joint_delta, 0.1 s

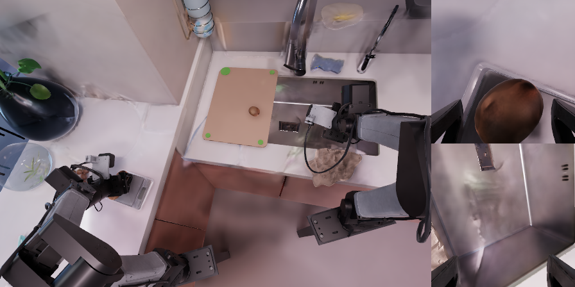R joints -18 85 30 -4 -1 -71, 293 -343 355, 48 -14 -87, 68 -56 47, 66. L joints 35 92 49 -22 23 42, 319 390 400, 53 -11 -84, -21 -98 -1, 68. Camera 3 -1 1080, 43 6 -90, -25 -95 -19

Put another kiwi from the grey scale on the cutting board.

R500500500500500500499 L494515502511489493501
